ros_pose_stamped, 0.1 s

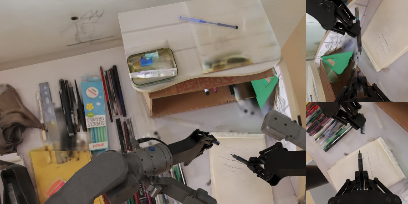R 281 -146 100, 18 59 -79, 86 -49 -17, 7. L 334 -59 112, 30 -78 -55, -43 41 -81, 10. Camera 150 80 905, 34 -3 -94, -8 -100 0
right_pose: {position: {x: 0.2810, y: -0.1462, z: 0.0997}, orientation: {x: -0.831, y: -0.451, z: -0.235, w: 0.228}}
right_gripper: {position: 0.0068}
left_pose: {position: {x: 0.3338, y: -0.0594, z: 0.1123}, orientation: {x: -0.272, y: 0.839, z: -0.472, w: 0.027}}
left_gripper: {position: 0.0098}

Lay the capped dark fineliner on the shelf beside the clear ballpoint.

right_pose: {position: {x: 0.2822, y: -0.1455, z: 0.1014}, orientation: {x: -0.831, y: -0.449, z: -0.238, w: 0.227}}
right_gripper: {position: 0.0000}
left_pose: {position: {x: 0.3335, y: -0.0595, z: 0.1121}, orientation: {x: -0.272, y: 0.838, z: -0.472, w: 0.027}}
left_gripper: {position: 0.0000}
